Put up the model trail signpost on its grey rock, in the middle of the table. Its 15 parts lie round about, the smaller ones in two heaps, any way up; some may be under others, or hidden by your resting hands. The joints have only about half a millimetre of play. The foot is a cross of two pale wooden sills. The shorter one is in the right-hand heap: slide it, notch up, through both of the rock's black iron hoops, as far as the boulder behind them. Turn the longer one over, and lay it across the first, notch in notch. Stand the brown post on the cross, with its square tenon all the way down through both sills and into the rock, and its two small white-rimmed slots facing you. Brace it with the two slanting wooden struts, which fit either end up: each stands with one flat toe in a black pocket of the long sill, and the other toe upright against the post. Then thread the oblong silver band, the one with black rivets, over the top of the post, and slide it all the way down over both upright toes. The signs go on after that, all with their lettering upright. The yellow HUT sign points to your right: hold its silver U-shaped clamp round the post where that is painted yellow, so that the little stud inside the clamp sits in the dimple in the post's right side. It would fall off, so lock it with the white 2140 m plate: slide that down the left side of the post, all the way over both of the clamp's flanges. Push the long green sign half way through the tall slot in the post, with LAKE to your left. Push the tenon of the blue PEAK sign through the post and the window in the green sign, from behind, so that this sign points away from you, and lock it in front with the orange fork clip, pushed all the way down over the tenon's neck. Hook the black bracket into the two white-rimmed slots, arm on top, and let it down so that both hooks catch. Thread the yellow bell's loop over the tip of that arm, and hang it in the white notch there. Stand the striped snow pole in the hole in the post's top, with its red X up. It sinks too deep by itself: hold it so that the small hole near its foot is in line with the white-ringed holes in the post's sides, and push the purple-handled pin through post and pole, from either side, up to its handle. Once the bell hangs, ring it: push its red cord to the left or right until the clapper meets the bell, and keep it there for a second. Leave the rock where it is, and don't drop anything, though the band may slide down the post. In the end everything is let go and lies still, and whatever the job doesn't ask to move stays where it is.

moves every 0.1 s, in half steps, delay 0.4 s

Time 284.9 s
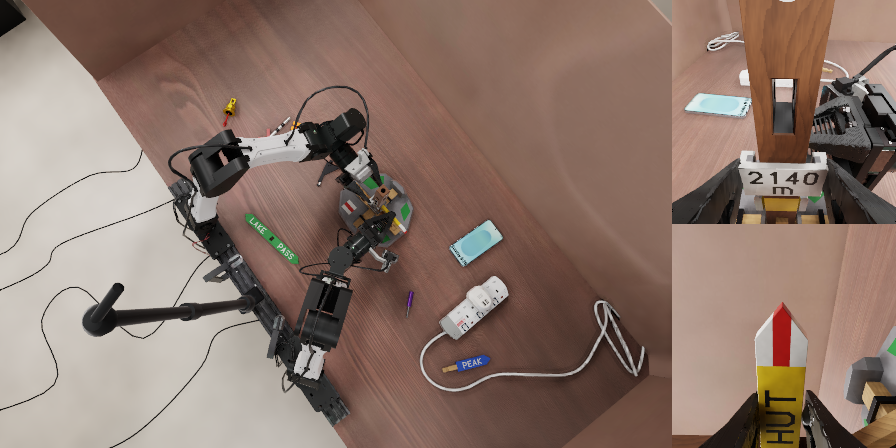C582 R535820300575501567500600499021 L524809310564526428426500433045

L502504502
L502508502
L502512502
L502514502
L502516500
L500518500
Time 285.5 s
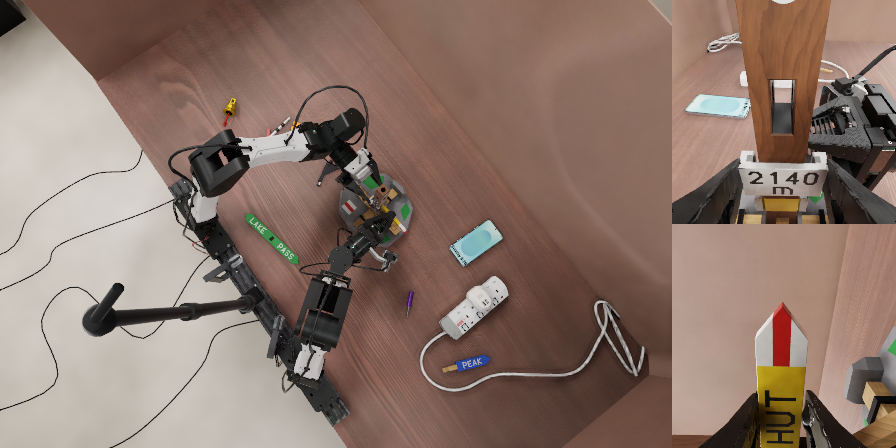C582 R535820301575501567500600499021 L524809311565526428426500433045

L500518500
L502518500
L502516500
L502514500
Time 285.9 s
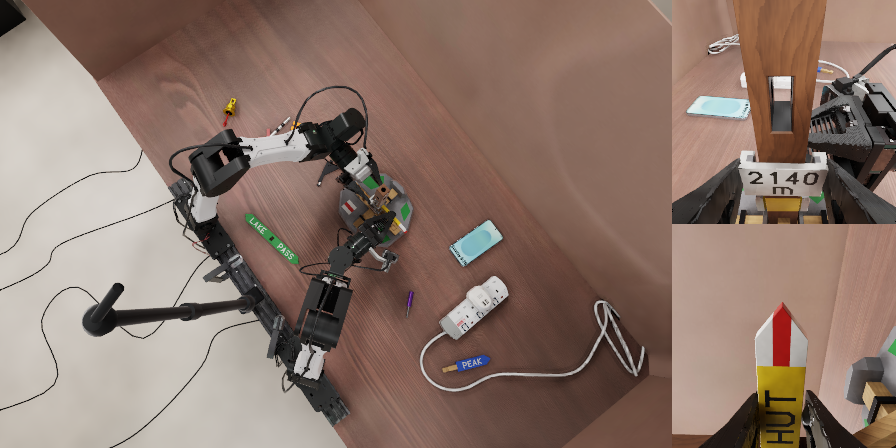C582 R535820301575501567500600499021 L525809311565525428425501433045

L502514500
L502514500
L502516500
L502514500
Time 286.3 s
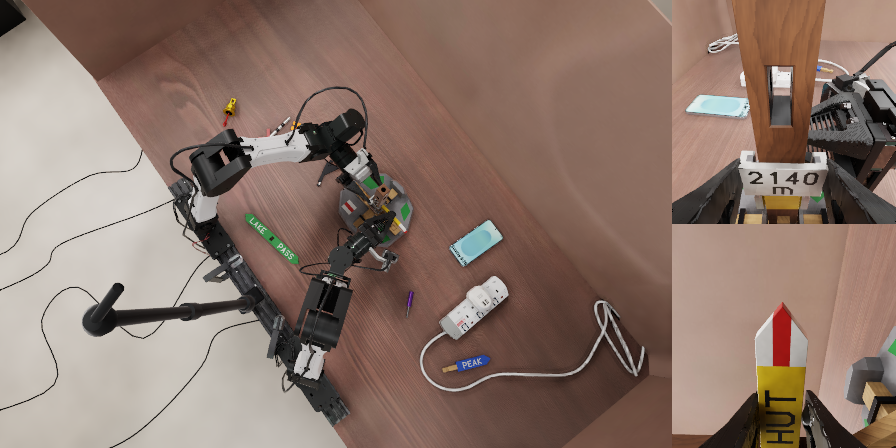C582 R535820301575501567500600499021 L525810311565525428425501433045

L502510500
L502508500
L502506500
L502508500
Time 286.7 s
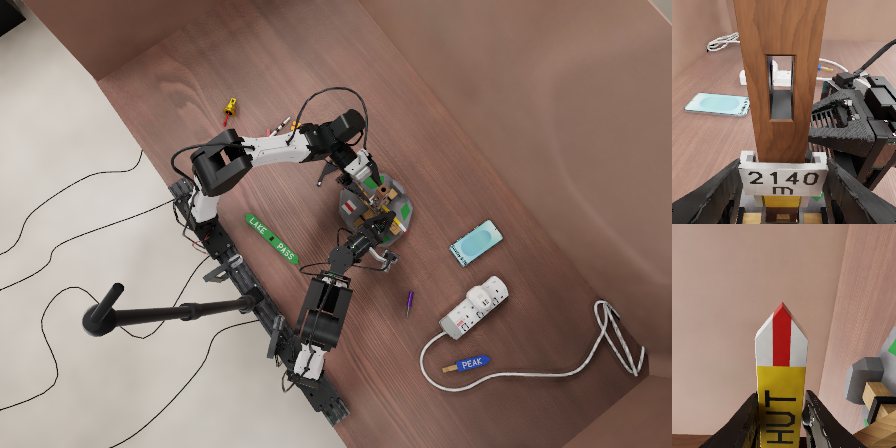C582 R535820301574501567500600499021 L525811311564525428425500433045

L502506500
L502506500
L502504500
L502506500
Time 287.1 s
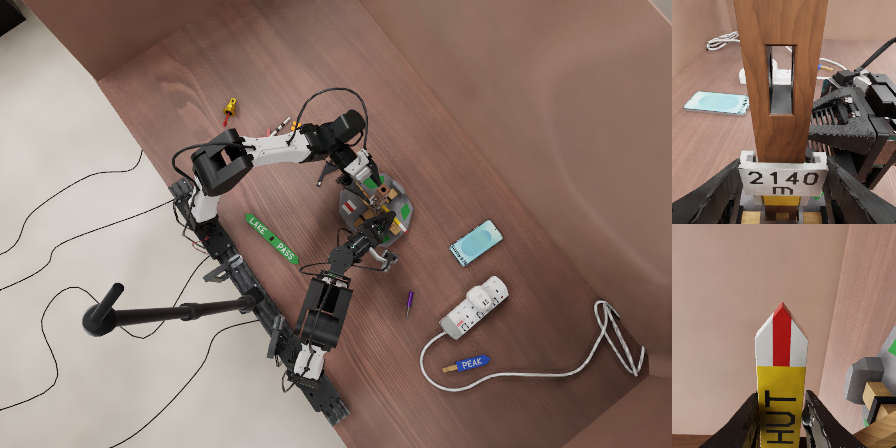C582 R535820301574501567500600499021 L524812311564525428425500433045

L502506500
L500508500
L500508500
L500508500
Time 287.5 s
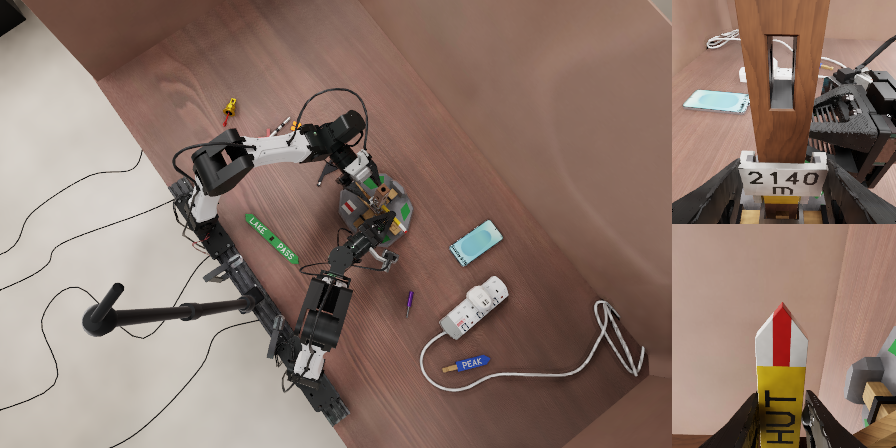C582 R535820301574501567500600499021 L524813311565526428426500433045

L500508500
L500506500
L500506500
L500504500
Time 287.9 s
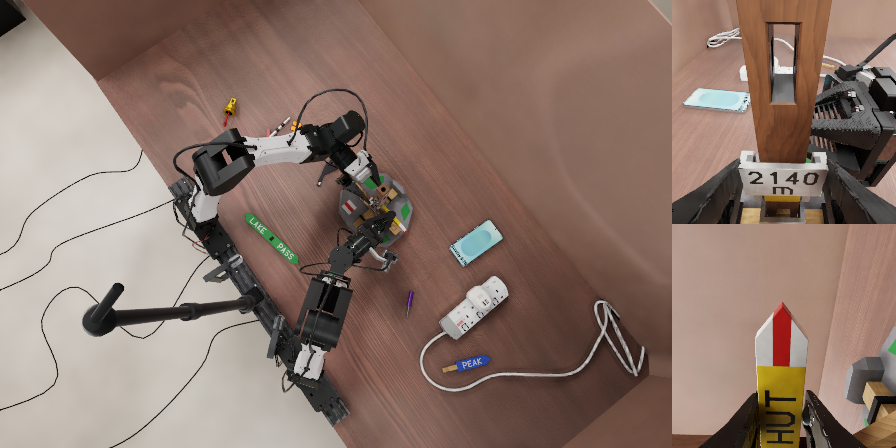C582 R535820301574501567500600499021 L525814311565526428426500433045

hold
hold
hold
L500504500
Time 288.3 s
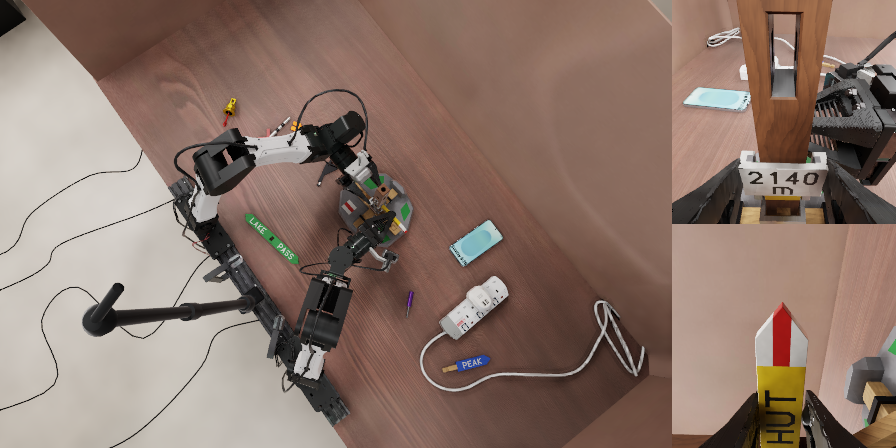C582 R535820301574501567500600499021 L525814311565526428426500433045

L500506502
L500508502
L500510500
L500510502
L500508502
L500508502
L500508502
L500508502
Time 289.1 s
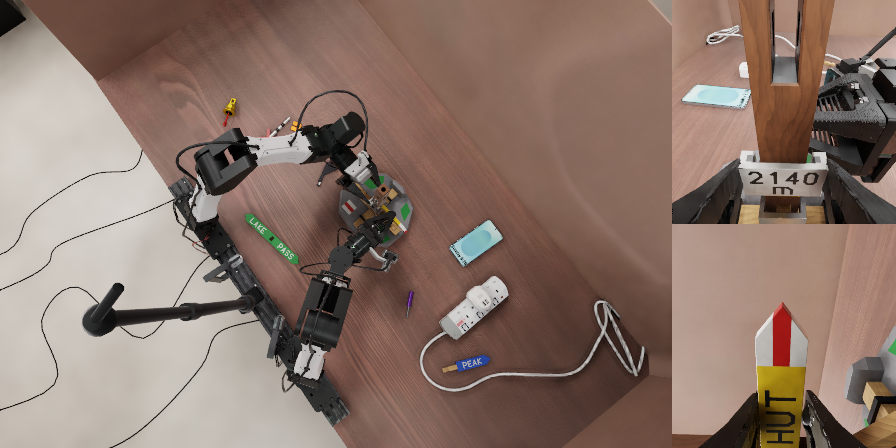C582 R535820301574501567500600499021 L525816311565526428426499433045

L500508502
L500506502
L500508502
L500506502
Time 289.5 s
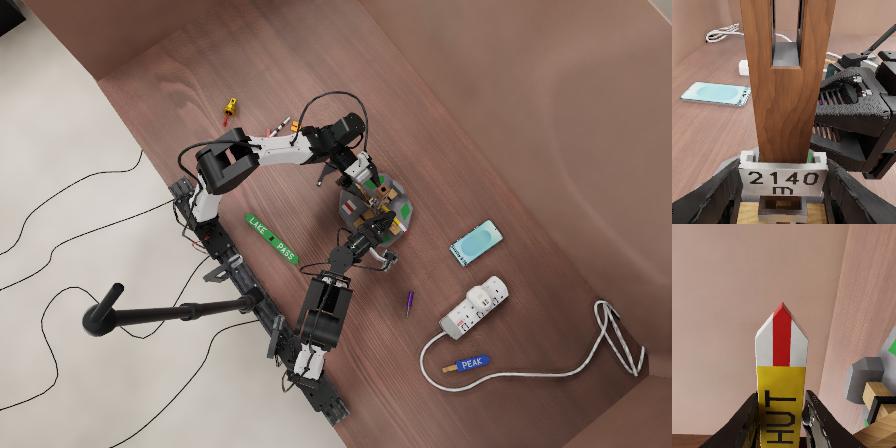C582 R535820301574501567500600499021 L525817311565526428426499433045

L500506502
hold
hold
hold
